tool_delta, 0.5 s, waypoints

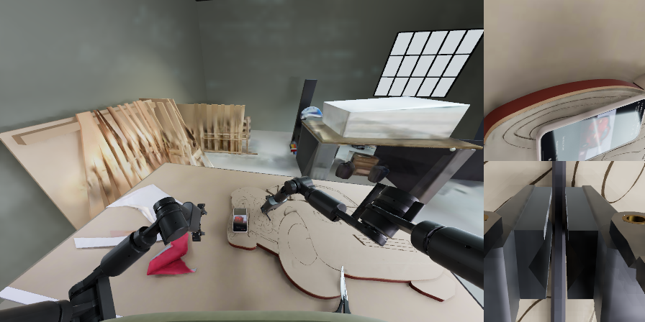R 137 706 636, -16 88 44, 94 0 35, 6. L -181 616 480, 10 86 50, 0 -50 87, 76. Base. Camera 751, 0 50 87, 100 0 0

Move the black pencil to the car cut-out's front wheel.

R509495475500499500544 L501500500499500499502
